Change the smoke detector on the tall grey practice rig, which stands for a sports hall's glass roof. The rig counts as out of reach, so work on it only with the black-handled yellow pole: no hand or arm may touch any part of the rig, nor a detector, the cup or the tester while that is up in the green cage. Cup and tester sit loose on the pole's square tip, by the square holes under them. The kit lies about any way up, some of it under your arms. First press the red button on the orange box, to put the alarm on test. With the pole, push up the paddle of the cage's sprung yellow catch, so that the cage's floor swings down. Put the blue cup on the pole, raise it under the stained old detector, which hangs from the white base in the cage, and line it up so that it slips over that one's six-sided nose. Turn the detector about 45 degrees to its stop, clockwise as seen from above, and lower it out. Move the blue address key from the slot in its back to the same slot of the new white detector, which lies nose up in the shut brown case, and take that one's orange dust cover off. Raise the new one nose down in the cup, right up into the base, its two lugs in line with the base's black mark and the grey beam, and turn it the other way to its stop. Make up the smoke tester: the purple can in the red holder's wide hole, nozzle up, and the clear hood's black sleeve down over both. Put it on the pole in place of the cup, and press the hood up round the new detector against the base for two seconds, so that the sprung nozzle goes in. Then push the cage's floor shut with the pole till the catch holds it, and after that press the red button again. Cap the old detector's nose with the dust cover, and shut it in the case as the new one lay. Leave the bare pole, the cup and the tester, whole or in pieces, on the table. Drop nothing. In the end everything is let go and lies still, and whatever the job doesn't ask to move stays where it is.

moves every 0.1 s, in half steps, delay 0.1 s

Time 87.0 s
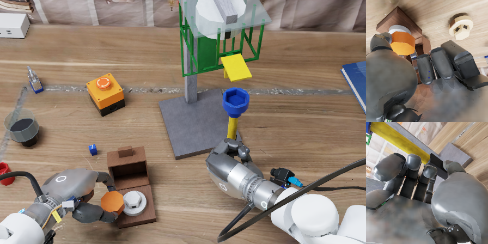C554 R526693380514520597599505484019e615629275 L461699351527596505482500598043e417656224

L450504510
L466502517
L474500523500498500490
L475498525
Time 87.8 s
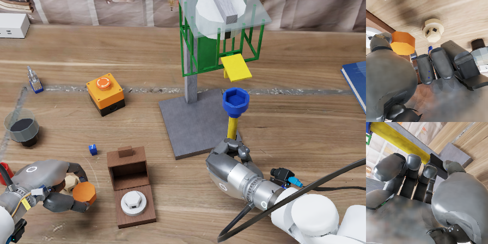C554 R526693380514520597599505484019e615629275 L447700357526597505479500598043e412655229

L475500525
L473500524500498500490
L473498524
L475496525501498502490
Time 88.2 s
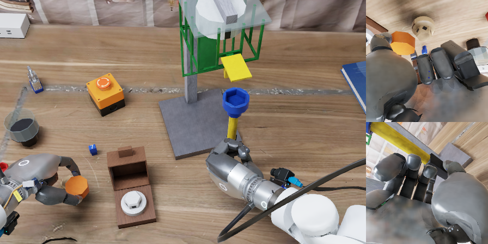C554 R526693380514520597599505484019e615629275 L442700362526596506477500597043e410656233

L475498525
L477498524500498500490
L483498515
L487498513
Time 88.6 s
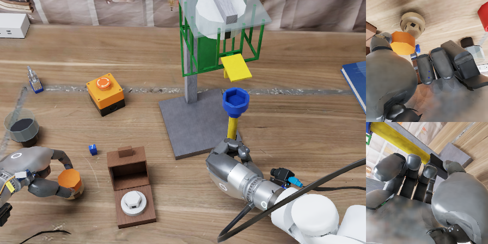C554 R526693380514520597599505484019e615629275 L438700366525597506476500597043e409656237

L487500513
L483500515
L490498511502498499490
L494504509
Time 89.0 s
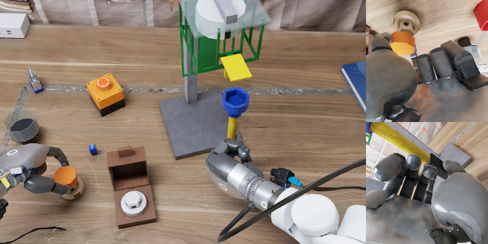C554 R526693380514520597599505484019e615629275 L435701368525597506476501597043e408656239

L496510505e492496502
L496514505e492496502
L497514502
L500508500
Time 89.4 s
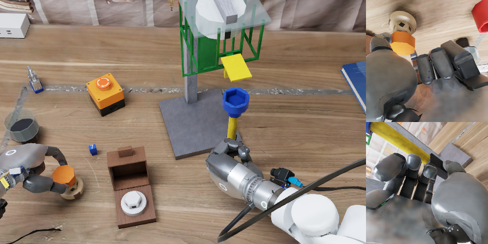C554 R526693380514520597599505484019e615629275 L434703369526596507475500597043e407656239

hold
L502496503
L502496503
L502498503
hold
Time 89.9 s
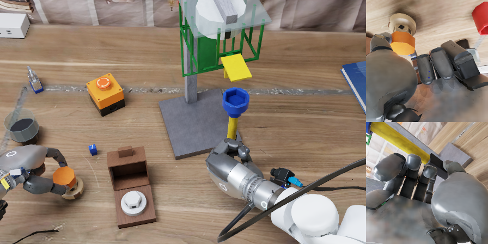C554 R526693380514520597599505484019e615629275 L434703369526596506475500597043e407656239

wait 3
L503504501497500499490
L506508501494502499490
L504514500
L500516500
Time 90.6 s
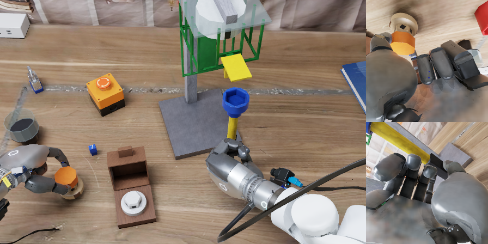C554 R526693380514520597599505484019e615629275 L435704369526596505476502597043e407656241

L500518500
L500516500
L502516499
L502516499
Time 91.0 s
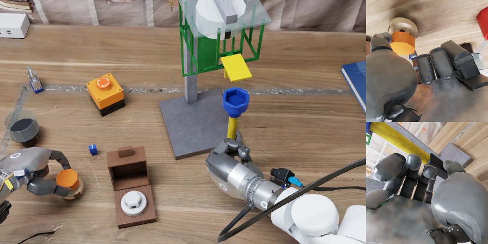C554 R526693380514520597599505484019e615629275 L435707369526596504476502597043e407656241

L500512500
L500506500
hold
hold
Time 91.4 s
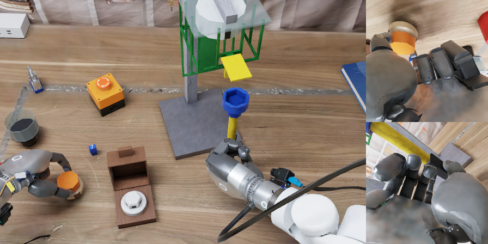C554 R526693380514520597599505484019e615629275 L435709369526596504476502597043e407656241

hold
L500500500500500500526
L500500500500500500526
L500500500500500500516
hold
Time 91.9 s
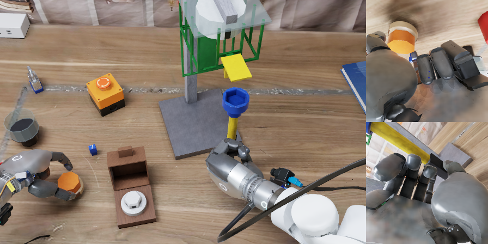C554 R526693380514520597599505484019e615629275 L435709369526596504476502597062e407656241

hold
hold
L494480499
L489460497
L485446498
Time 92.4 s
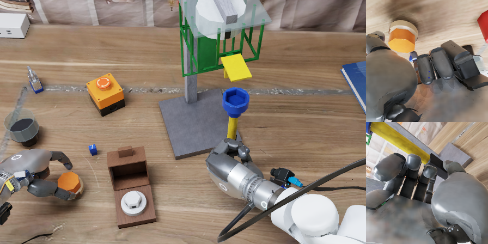C554 R526693380514520597599505484019e615629275 L434707369527596504476503597064e407656241

L482448497
L487464498
L492478498
L509490488507508512500
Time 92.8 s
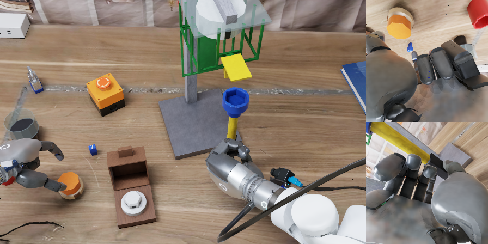C554 R526693380514520597599505484019e615629275 L432698369526596504476502597064e405654240

L520494478514518522500
L532496471515524524505
L532498471516524526505
L532496471517524524500
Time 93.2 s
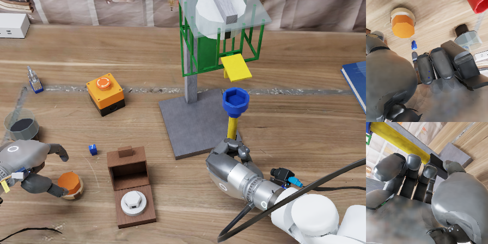C554 R526693380514520597599505484019e615629275 L435697366512599512488490599067e403652237

L533496470517526524500
L532498468516526526500
L533498470515524524500
L533496470515524524500
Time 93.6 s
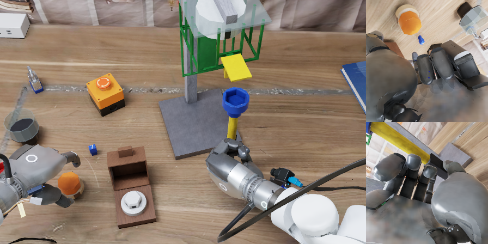C554 R526693380514520597599505484019e615629275 L440696361496597524509476597068e400648232

L533496470516524526500
L533496470516524526500
L535496469515524524500
L534496472515524524500
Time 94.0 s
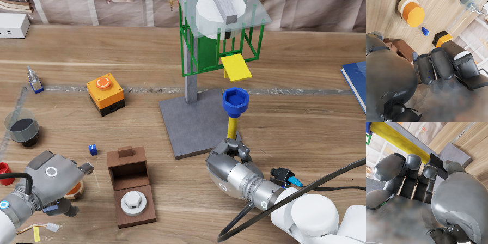C554 R526693380514520597599505484019e615629275 L446695357483591538530468590068e398645229

L534496472515524524500
L533496470514524522500
L532498471513522520500
L531500474514522522500
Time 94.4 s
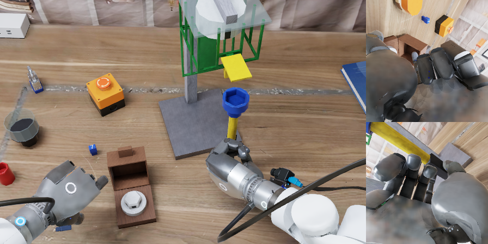C554 R526693380514520597599505484019e615629275 L450694353475583550548466581068e395641227

L534500475516524523500
L536502478516524523500
L534506479515524524500
L534510483515524524500
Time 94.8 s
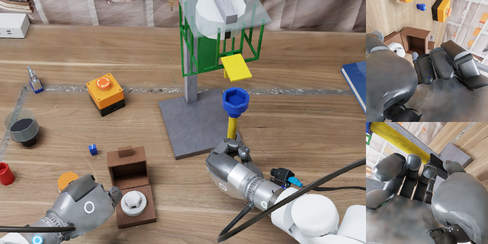C554 R526693380514520597599505484019e615629275 L456695349470569565568468566068e393638226

L535512485515524524500
L536514490514522522500
L536514494515522521500
L534518498515522521500
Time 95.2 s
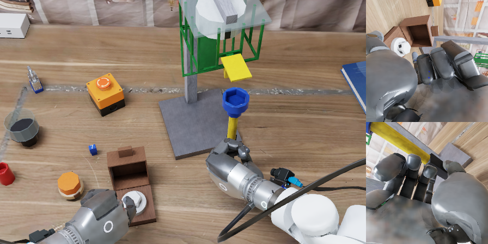C554 R526693380514520597599505484019e615629275 L462697347470555578583476550068e390636229

L529524498513522520500e488498533
L527524502513520520500
L525524503513520520500
L526522500511518517500
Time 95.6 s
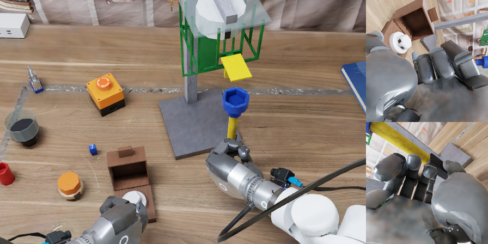C554 R526693380514520597599505484019e615629275 L467701348474541588593486534068e388637235

L522518501508514514500
L517516501507512512500
L510510501504508507500
L509510499503506505500
